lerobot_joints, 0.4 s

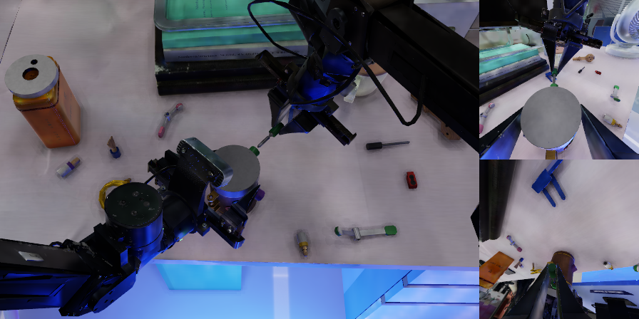R joints 27 122 110 -67 -20 69, 379 -51 97, -2 37 -93, -66 -70 -26, 11. L joints -41 98 26 57 -1 3, 306 19 88, 71 -66 -27, -68 -73 -1, 74. Camera 6 3 682, 48 1 -88, 0 -100 -1
{"right_j1.pos": 27.2, "right_j2.pos": 122.0, "right_j3.pos": 109.7, "right_j4.pos": -67.2, "right_j5.pos": -20.0, "right_j6.pos": 68.7, "right_grip.pos": 13, "left_j1.pos": -40.6, "left_j2.pos": 97.6, "left_j3.pos": 26.2, "left_j4.pos": 57.2, "left_j5.pos": -1.0, "left_j6.pos": 3.3, "left_grip.pos": 84}

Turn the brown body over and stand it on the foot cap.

{"right_j1.pos": 28.0, "right_j2.pos": 121.5, "right_j3.pos": 109.2, "right_j4.pos": -66.9, "right_j5.pos": -19.3, "right_j6.pos": 68.8, "right_grip.pos": 4, "left_j1.pos": -40.5, "left_j2.pos": 97.6, "left_j3.pos": 26.3, "left_j4.pos": 57.2, "left_j5.pos": -0.8, "left_j6.pos": 3.0, "left_grip.pos": 38}
